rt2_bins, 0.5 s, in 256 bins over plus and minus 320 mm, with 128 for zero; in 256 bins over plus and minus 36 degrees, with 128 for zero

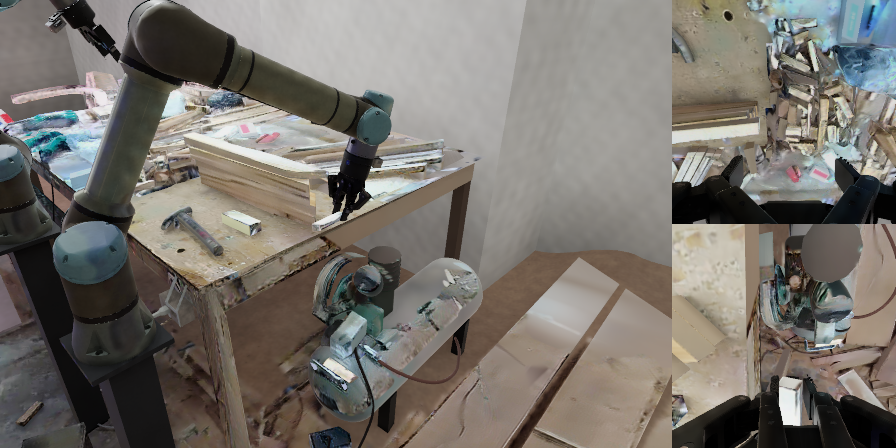R 588 -360 90, -25 15 -96, 2 -99 -16, 26. L 374 370 430, 49 1 -87, 1 100 2, 88. Camera -199 -1113 649, 63 61 -48, 70 -72 0

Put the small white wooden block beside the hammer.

0 91 124 152 108 129 131 254 128 128 128 128 128 128 0
